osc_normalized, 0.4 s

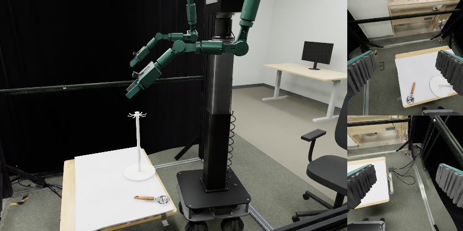R 544 -474 644, 72 -2 -69, 0 -100 2, 80. L 558 452 658, 75 -2 -66, -1 -100 2, 80. Base. Camera 540 1594 957, -15 -93 -34, -99 16 0

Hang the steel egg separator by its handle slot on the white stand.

[0.000, 0.000, 0.000, 0.000, 0.000, 0.000, -1.00, 0.000, 0.000, 0.000, 0.000, 0.000, 0.000, -1.00, 0.101, -0.062, -0.061]
